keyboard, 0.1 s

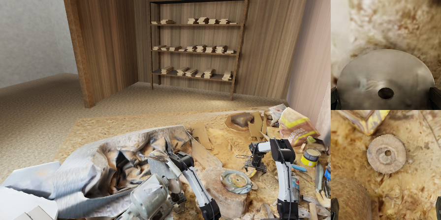R 663 996 1066, 11 98 14, 90 -4 -43, 97. L 92 1166 915, 25 96 10, 90 -26 35, 86. Camera 998, 0 41 91, 100 0 0

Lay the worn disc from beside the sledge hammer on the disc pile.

R> d2 f7 e1 L> r6 w1 x6
